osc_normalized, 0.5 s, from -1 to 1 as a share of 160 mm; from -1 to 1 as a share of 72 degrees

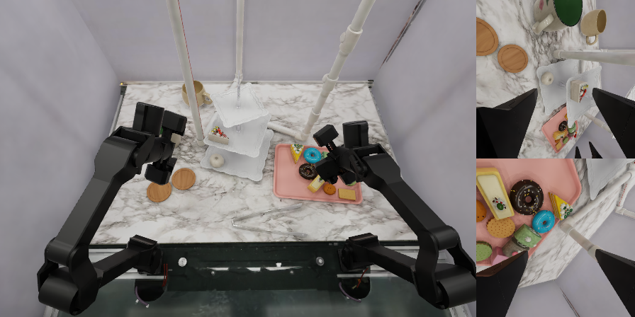R 312 -254 152, 64 8 -76, 59 59 56, 86. L 278 208 239, 56 -22 -80, 73 -33 60, 71. Camera -106 44 850, 49 -1 -87, -1 -100 0

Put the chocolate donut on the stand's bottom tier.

[-0.101, 0.137, -0.336, -0.400, 0.002, 0.560, -1.00, -0.166, 0.307, 0.080, 0.482, -0.121, -0.527, -0.44]
